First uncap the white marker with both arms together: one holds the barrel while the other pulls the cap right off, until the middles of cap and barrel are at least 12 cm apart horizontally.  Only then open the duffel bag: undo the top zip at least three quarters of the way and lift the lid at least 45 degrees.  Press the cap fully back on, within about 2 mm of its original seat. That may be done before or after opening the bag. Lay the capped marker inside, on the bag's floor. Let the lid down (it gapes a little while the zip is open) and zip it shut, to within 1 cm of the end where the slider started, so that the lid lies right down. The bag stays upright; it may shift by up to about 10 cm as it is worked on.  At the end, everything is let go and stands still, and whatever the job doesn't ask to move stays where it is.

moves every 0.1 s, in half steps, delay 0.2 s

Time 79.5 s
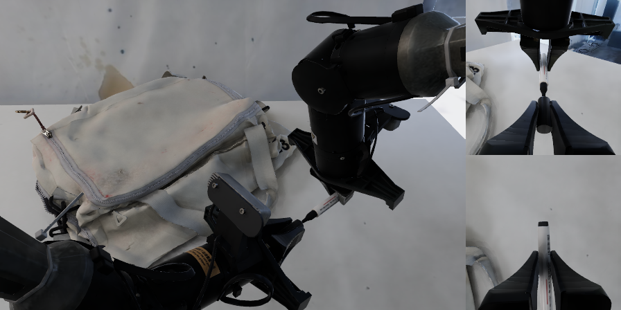C539 R538589329526594521562500421012 L517588313576526559561500421014

L527496520
L528496521
R488502491 L522498516
R474502482 L518498514
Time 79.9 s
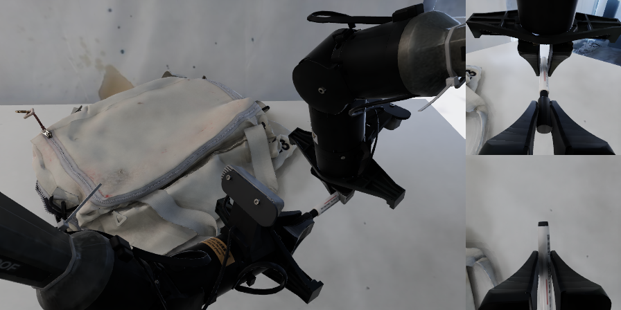C539 R539589329527594521562500421012 L521588316576526559561500421014

R462502473 L515498514
R451504464 L515498514
R459504468499500506490 L513498510
R455504466500500507490 L513498510
